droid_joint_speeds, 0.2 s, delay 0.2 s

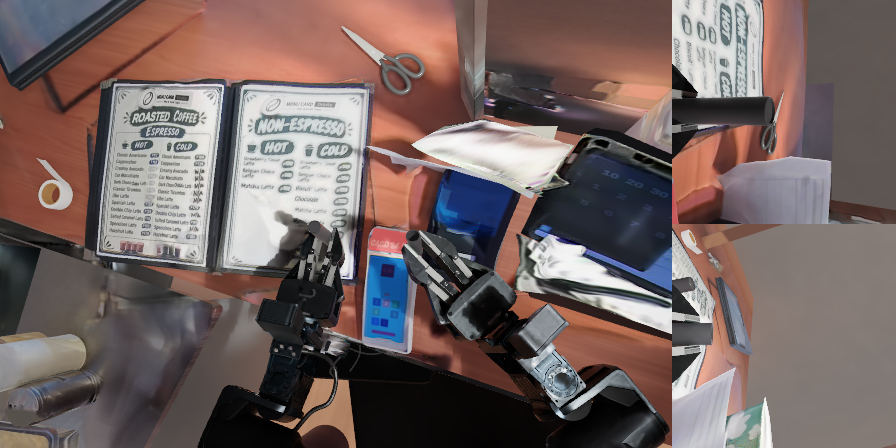R joints 28 -17 30 -109 -17 -16 7, 329 0 166, 81 59 5, 57 -76 -30, 17. L joints 30 23 -19 -113 11 4 8, 366 137 69, 91 -28 -32, -30 -95 0, 18. Camera 291 -59 871, 11 22 -97, -12 -97 -23

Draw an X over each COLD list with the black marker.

[0.00, 0.00, 0.00, 0.00, 0.00, 0.00, 0.00, 1.00, 0.10, 0.08, 0.06, -0.39, 0.07, 0.28, 0.06, 1.00]
